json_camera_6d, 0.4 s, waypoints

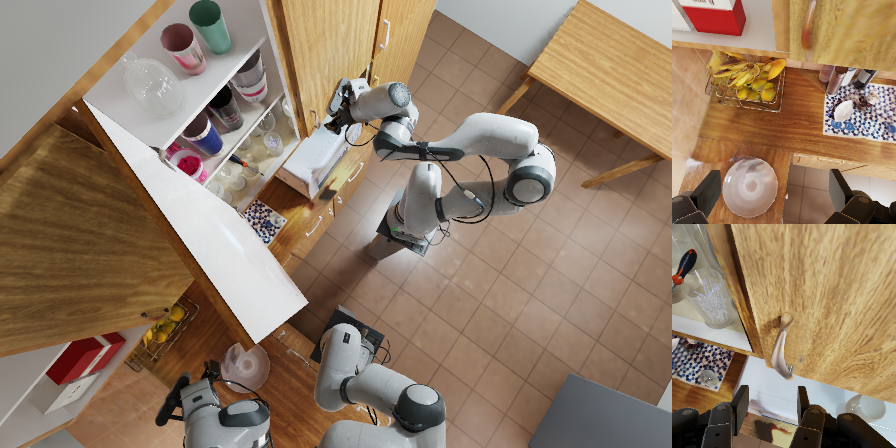R -22 -375 1146, -56 -8 82, 38 -91 17, 45. L -404 454 938, -45 -6 89, 47 -87 18, 89. Camera 1785, 0 -18 -98
{"right": {"position": [-0.022, -0.375, 1.146], "rotation": [-0.735, -0.409, -0.540, 0.378, -0.909, 0.173], "gripper": 0.045}, "left": {"position": [-0.404, 0.454, 0.938], "rotation": [-0.763, -0.495, -0.417, 0.467, -0.867, 0.175], "gripper": 0.089}}

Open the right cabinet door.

{"right": {"position": [-0.023, -0.378, 1.148], "rotation": [-0.736, -0.405, -0.542, 0.370, -0.912, 0.178], "gripper": 0.045}, "left": {"position": [-0.404, 0.454, 0.938], "rotation": [-0.763, -0.495, -0.417, 0.467, -0.867, 0.175], "gripper": 0.089}}
